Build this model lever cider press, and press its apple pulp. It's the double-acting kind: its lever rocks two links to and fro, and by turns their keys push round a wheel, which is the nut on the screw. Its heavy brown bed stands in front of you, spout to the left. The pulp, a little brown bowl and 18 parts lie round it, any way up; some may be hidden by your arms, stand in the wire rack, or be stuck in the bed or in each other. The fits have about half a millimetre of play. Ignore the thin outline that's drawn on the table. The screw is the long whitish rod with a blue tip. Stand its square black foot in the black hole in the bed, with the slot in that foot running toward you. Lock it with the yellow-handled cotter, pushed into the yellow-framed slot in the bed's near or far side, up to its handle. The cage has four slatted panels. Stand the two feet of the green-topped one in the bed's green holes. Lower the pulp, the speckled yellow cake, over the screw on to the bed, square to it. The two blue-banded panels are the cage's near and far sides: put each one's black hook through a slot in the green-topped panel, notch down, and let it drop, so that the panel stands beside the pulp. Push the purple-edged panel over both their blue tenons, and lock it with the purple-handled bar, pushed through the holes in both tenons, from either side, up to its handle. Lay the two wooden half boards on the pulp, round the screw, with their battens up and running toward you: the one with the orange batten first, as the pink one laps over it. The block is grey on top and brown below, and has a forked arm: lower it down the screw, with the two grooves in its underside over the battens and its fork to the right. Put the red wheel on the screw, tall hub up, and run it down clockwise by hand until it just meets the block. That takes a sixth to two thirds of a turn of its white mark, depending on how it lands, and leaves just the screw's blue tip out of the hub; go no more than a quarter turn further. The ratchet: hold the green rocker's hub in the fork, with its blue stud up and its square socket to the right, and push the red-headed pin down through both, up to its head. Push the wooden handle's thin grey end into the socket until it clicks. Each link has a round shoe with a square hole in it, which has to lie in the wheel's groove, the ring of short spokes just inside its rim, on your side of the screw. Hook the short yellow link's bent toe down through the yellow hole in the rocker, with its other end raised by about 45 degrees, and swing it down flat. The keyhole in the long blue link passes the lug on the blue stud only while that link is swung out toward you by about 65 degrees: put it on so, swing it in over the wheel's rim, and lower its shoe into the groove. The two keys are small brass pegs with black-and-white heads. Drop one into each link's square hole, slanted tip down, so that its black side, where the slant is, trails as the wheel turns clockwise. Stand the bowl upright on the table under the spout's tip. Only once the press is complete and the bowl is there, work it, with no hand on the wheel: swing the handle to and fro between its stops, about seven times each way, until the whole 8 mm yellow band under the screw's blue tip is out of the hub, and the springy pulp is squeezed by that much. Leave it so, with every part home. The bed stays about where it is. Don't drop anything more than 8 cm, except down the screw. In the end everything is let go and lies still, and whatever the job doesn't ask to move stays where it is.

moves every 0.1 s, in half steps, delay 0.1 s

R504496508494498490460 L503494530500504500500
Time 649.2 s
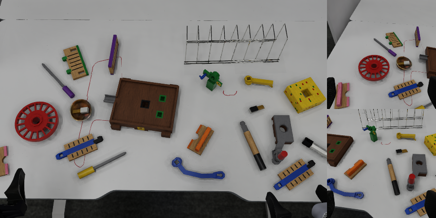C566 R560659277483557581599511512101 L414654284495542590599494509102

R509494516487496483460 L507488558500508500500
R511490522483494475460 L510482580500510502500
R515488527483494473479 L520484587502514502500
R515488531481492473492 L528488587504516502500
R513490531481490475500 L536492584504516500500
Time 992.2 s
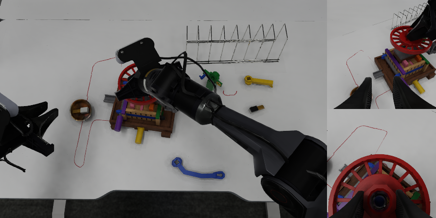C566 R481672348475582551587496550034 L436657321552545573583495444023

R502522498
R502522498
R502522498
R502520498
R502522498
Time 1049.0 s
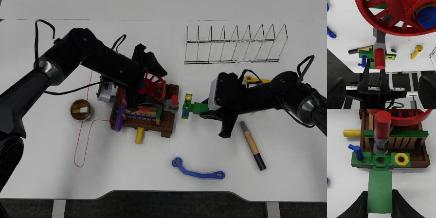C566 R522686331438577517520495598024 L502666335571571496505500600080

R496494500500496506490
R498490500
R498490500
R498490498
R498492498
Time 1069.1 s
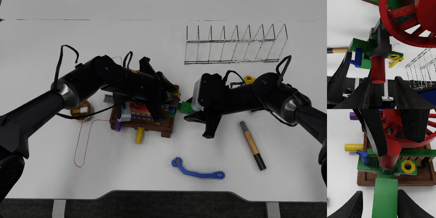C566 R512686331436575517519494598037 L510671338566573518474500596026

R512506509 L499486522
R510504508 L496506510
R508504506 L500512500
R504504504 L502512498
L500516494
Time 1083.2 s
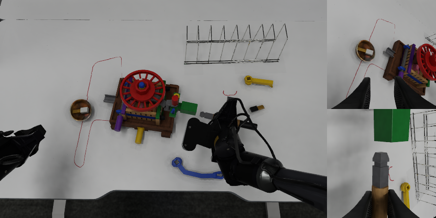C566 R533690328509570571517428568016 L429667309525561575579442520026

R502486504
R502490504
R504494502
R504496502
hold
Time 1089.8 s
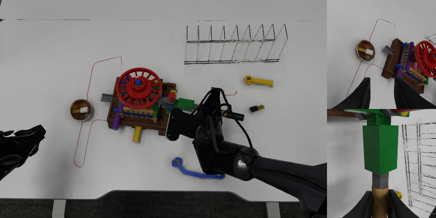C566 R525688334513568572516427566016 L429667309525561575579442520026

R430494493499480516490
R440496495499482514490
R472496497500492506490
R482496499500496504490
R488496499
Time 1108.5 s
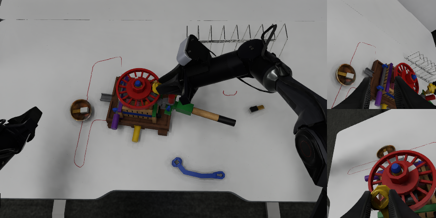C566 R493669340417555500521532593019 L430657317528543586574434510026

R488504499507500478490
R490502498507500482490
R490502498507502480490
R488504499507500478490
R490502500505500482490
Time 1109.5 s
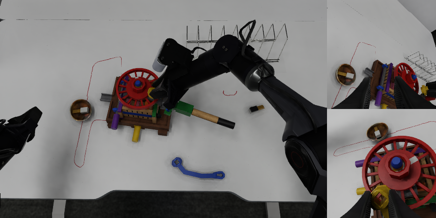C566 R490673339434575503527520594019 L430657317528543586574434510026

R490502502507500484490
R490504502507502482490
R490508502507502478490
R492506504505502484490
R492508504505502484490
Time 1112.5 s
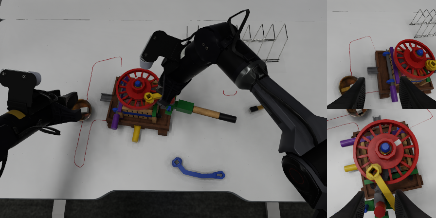C566 R497663339461591514539503592033 L445661329534561571594479473037

R550438492497516526500 L551520518507522520500
R552436492497518528500 L557522513509524520500
R554434490499520530500 L563526511509528520500
R548440490499518528500 L558522509509524516500
R547440488501518528500 L564520505511526516500
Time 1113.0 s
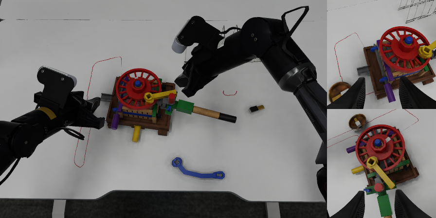C566 R507652338449584517549512586033 L455668331537566565590491458037

R551440484501520530500 L574518503513528515500
R545448484501518528500 L566514503513526511500
R543450484503520528500 L570514499512528509500
R545452480503522528500 L576516493512530509500
R541458482503520526500 L574514491512528509500
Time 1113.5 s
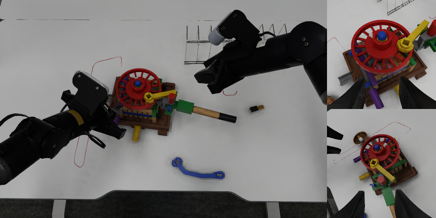C566 R518642334437574525558523578033 L469675330543568559580502440037

R541460480503522528500 L575516487512530509500
R541464478503522528500 L577518482512532507500
R539468478503522526500 L577518480510530506500
R537472476503524526500 L577518476510530506500
R535478476503524526500 L579520470510532506500
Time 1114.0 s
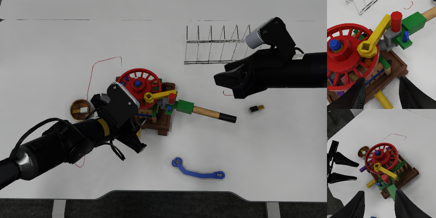C566 R526636329430563534564534569033 L482681327549570552566510425037

R535480476503524526500 L579520468510532504500
R533484478503524526500 L578522464510532504500
R531488477503524524500 L578522460508532502500
R531492477503524524500 L578524456508532502500
R529496479503526524500 L576524452508534502500
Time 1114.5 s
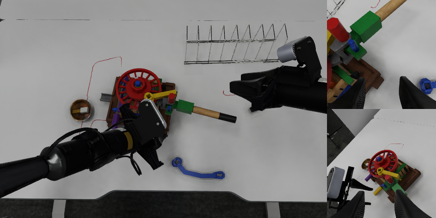C566 R532634324427553543568544559033 L494688320554572543550514414037

R529498481503526524500 L574526449508534502500
R527502481503526524500 L574526447508534502500
R520498489505518516500 L552512462506526500500
R520502489505518516500 L550514460506526498500
R521504487505522518500 L554518453504528498500
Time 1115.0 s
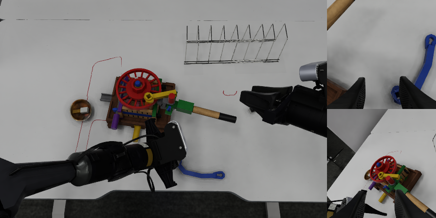C566 R537635319428543554569555548033 L506696311559574533530518406037

R523508485503524520500 L560524445504528498500
R520504491503518516500 L548514456502522498500
R518504493503516514500 L540512462502520498500
R516504495505516512500 L537512468502516496500
R514504495504516510500 L535512468502516496500
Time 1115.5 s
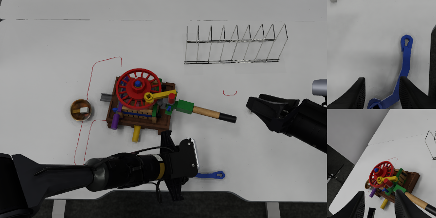C566 R540637317431537562568562539033 L513702304561575526518519403037

R512502495504514508500 L531510471502514496500
R512502497504512508500 L529504475502512496500
R512500499504510506500 L525500477500510496500
R510500500504510506500 L523500479500510496500
R508500498504508506500 L523500481500510496500
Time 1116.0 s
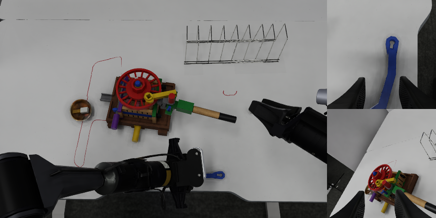C566 R542639316434534567568565535033 L517706300561576521511518402037

R508500498502508506500 L523500481502510496500
R510500500502508506500 L523498479502510494500
R506498500504506504500 L519496483502508494500
R504496500504506504500 L515492487502506494500
R502494500 L514490491502504494500
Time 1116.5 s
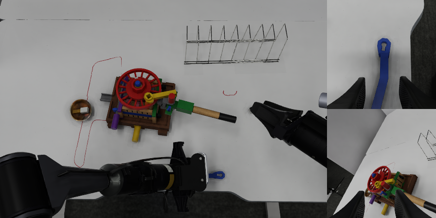C566 R543640316435533569567566533033 L519707298561577519507519402037

R504496502 L514490491500504494500
R504496502 L512490491500504494500
R504498502 L512488491500502494500
R504498502 L510490494
L508494496
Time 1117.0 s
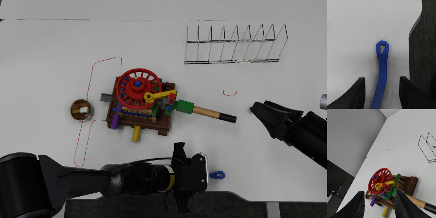C566 R543639316436531570567566533033 L520707298563576518507518402037

L504494498
L502496500
hold
hold
L508504504
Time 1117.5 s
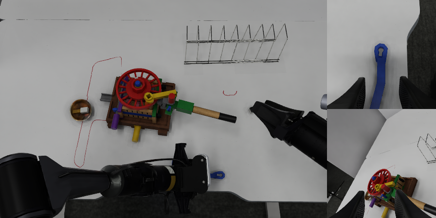C566 R543639316436531570567566532033 L520707297563575518506518402037

L516510505
L524520507
L522528507
L520530505
L512522503
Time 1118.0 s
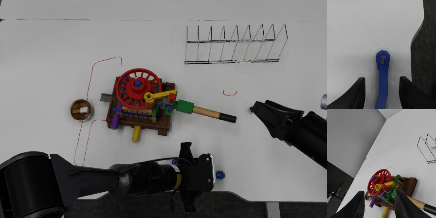C566 R543639316436531570567566532033 L525709299564575518507519402037

L510518504
L508518504
L510520504
L510520502
L510520504
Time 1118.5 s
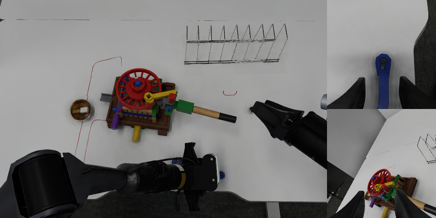C566 R543639316436531570567566532033 L527712299564575518507519402037

L510518502
L506514502
L502510500
L498506500
L498506500
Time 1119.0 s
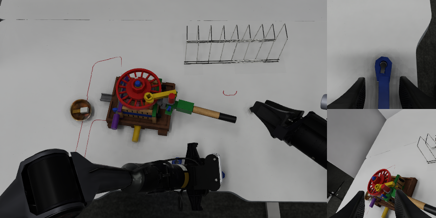C566 R543639316436531570567566532033 L528714300564575518507519402037

L498506498
L498506498
L498506498
L498504498
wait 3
L500502500500500500463
L500502500500500500463
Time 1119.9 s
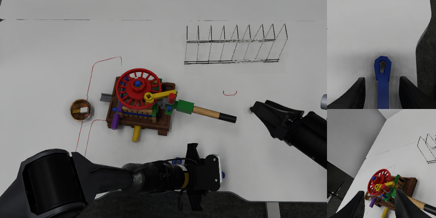C566 R543639316436531570567566532033 L528714300564575518506518402030

L500502500500500500479
L498504500
L496504500
L496504500
L496504500
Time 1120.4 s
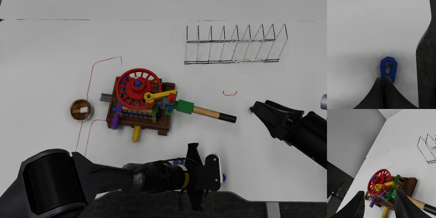C566 R543639316436531570567566532033 L529714300564574518507519402000

L496502500
L496502500
L496482498
L496460498
L490432510502494500500
L489408525504488496500
L480392549504474492500
L473384569504462490500
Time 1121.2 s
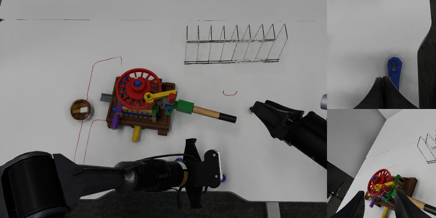C566 R543639316436531570567566532033 L526705301563575521510520402000

L466388582502456490500
L460394588500450492500
L456404584496450494500
L454412578494450494500
L449422570490450496500
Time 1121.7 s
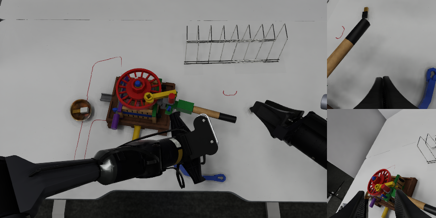C566 R543639316436531570567566532033 L518684317554573541541519411000

L449430562486450497500
L446440554484450497500
L444448549482450497500
L444458539478452499500
L447466530478456501500
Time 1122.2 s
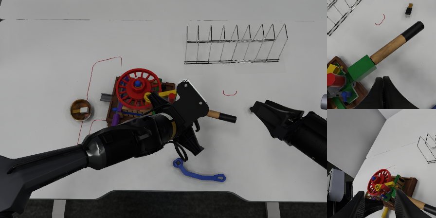C566 R543639316436531570567566532033 L508676325540578548566512426000

L461474520484468499500
L467482516486472501500
L469488513486474501500
L470490511486474501500
L476494509488480501500
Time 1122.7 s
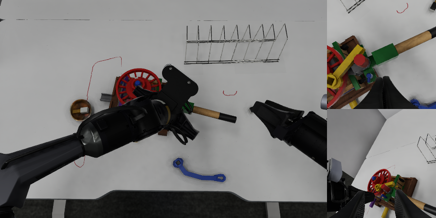C566 R543639316436531570567566532033 L500673327527585546580507440000

L482500509490484500500
L486502507490486502500
L486504507490486502500
L486506507490486502500
L488502507494488500500
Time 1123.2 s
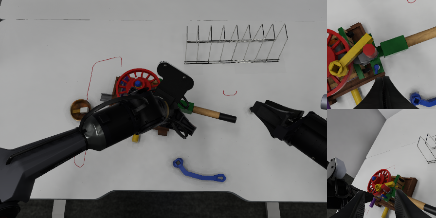C566 R543639316436531570567566532033 L497675326520589541584506447000

L492498508496492498500
L496494508498494498500
L496492508
L498492506
L498490506
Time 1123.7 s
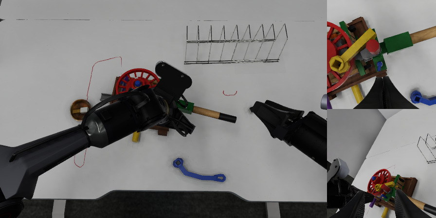C566 R543639316436531570567566532033 L496676326518590540586505449000

L498492506
L498494504
hold
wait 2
L519512487502514500526
L541526474504530500526
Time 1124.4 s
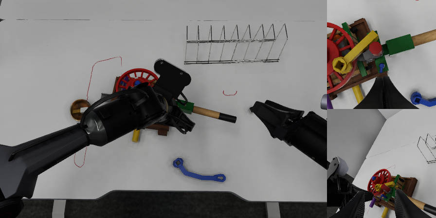C566 R543639316436531570567566532033 L496675327518590540587505450005

L552536466506542500516
L562546455506550502500
L562548449506552502500
L560548447506552502500
L555548443508550502500
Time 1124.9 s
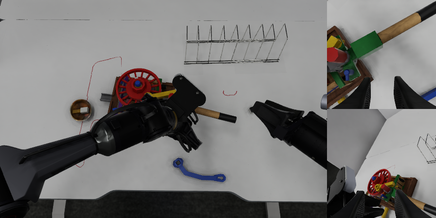C566 R543639316436531570567566532033 L506682321529589535569506427025

L553550444508550500500
L551552440508550500500
L547552438510550500500
L543552436510550500500
L541552434510550500500
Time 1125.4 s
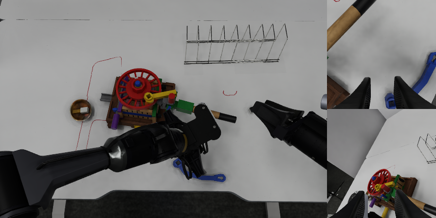C566 R543639316436531570567566532033 L514691312538588529545510411025

L535550436510548500500
L527544441510542500500
L522538449510534500500
L514526465506522500500
L513522471506520500500
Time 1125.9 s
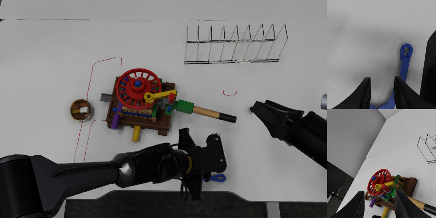C566 R543639316436531570567566532033 L520699302545586522518515403025

L509522474506518500500
L509522472506518500500
L507522472504516500500
L507520474504516500500
L505518476504516500500
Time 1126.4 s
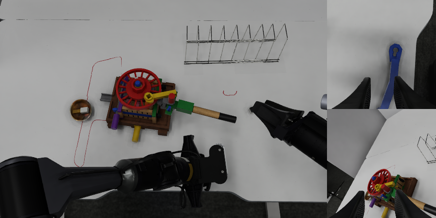C566 R543639316436531570567566532033 L521702300547586520511517402025

L505518476504516500500
L505518476504514500500
L505514480502510500500
L503510484502506500500
L501508488
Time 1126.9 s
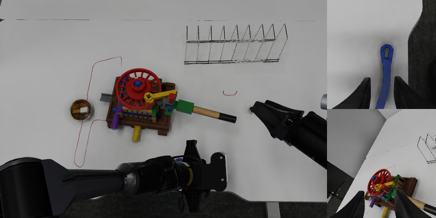C566 R543639316436531570567566532033 L522703297548586518504519402025

L502508490
L502508490
L500508490
L500506492
L500504496
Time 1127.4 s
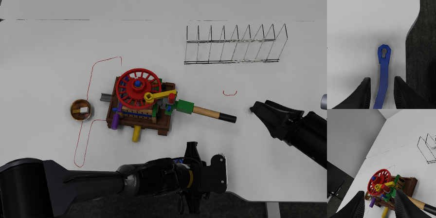C566 R543639316436531570567566532033 L522704296549585518503519402025

hold
hold
hold
L508518504
L514530505498502502500
L518534509
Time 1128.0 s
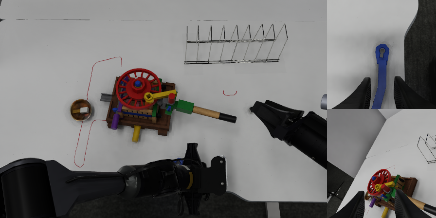C566 R543639316436531570567566532033 L523708296548586517502519402025

L518518509
L519508511
L519506513
L519508513
L517508513
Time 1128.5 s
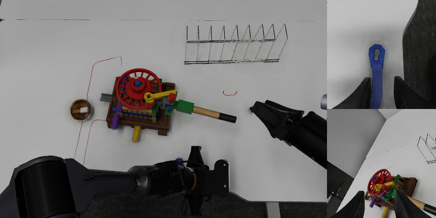C566 R543639316436531570567566532033 L525713296547587516500519402025

L515504513
L515504513500496496500
L517504515500496496500
L515504515
L511500514
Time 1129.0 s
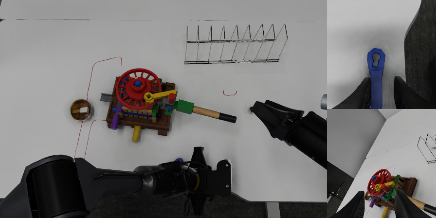C566 R543639316436531570567566532033 L527716296547587516500518402025

L509494512
L507492512
L507492512
L507492512
L506492510
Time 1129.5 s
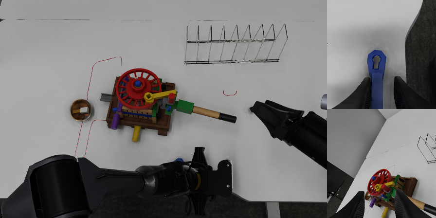C566 R543639316436531570567566532033 L528716297548586516500518402025

L502496508
L500498504
hold
hold
hold
L500500500500500500475
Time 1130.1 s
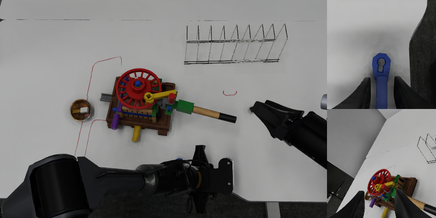C566 R543639316436531570567566532033 L528715298548586517501519402025

L500500500500500500475
L500500500500500500489
L500500500500500500490
L500500500500500500490
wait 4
L498478498
L498454498
L492426504500496498490
L486406509500492494490
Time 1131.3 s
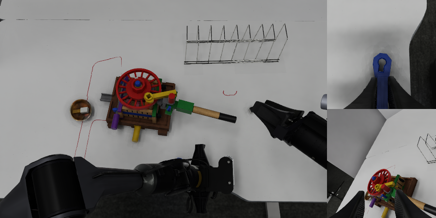C566 R543639316436531570567566532033 L528712298548586517502518402011

L477388521500484490490
L469380531497476488490
L462378542493468488490
L458380550491462488490
L454388554492460490490
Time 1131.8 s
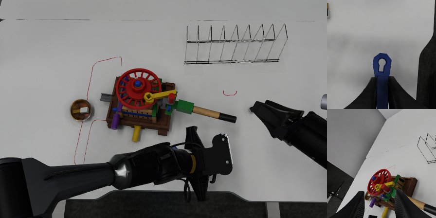C566 R543639316436531570567566532033 L523687304552582524521515403011

L453398556490458492490
L451416556488456497490
L449430556486456499490
L446448553486456501490
L446460549484456503490
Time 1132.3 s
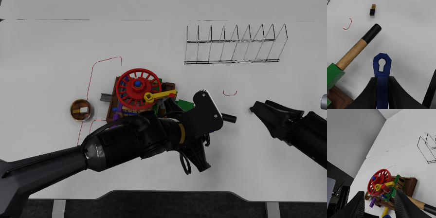C566 R543639316436531570567566532033 L515671314548582532548506413011

L444474545484456507490
L444484543482456509490
L442502541483458513490
L442518537481460517490
L459518522487474513490
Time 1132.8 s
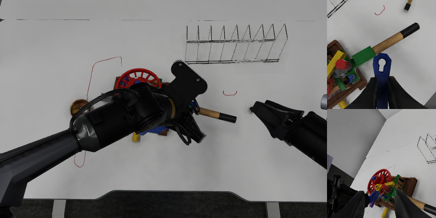C566 R543639316436531570567566532033 L505667322534587535573499432011

L465522518489478513490
L469524515489480513490
L469524515489480515490
L472520511491484512490
L478518509494488510490
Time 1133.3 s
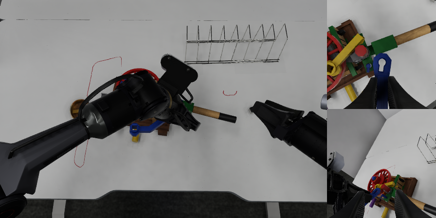C566 R543639316436531570567566532033 L499671325521593531584499446012

L482516507496492508490
L486516507496494508490
L486516505494494510490
L486516505494494510490
L484516505496494510490
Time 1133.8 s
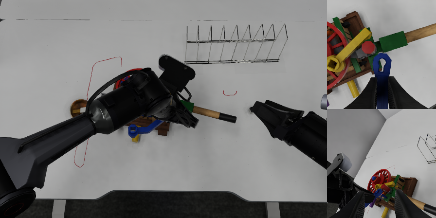C566 R543639316436531570567566532033 L497674326517594530586500449012

L486512503498496508490
L488506503498498506490
L490502502
L490500500
L492500500
